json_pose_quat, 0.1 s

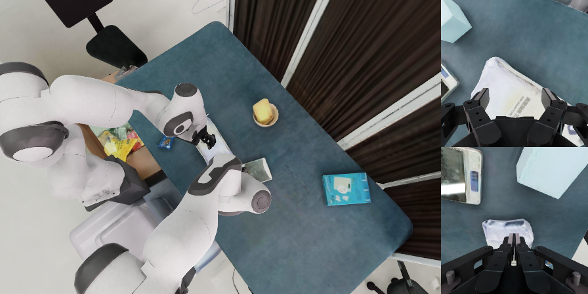R 440 -39 131, -1 50 -87, -100 2 2, 1. L 418 126 125, -6 -25 -97, -52 83 -18, 72. Camera 311 -193 1189, 15 24 -96, 84 -54 0
{"right": {"position": [0.440, -0.039, 0.131], "rotation": [0.178, -0.675, 0.692, 0.187], "gripper": 0.001}, "left": {"position": [0.418, 0.126, 0.125], "rotation": [0.065, 0.267, -0.955, 0.112], "gripper": 0.072}}

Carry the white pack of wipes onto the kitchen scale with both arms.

{"right": {"position": [0.454, -0.028, 0.111], "rotation": [0.185, -0.677, 0.690, 0.180], "gripper": 0.000}, "left": {"position": [0.428, 0.165, 0.131], "rotation": [0.094, 0.383, -0.909, 0.134], "gripper": 0.031}}
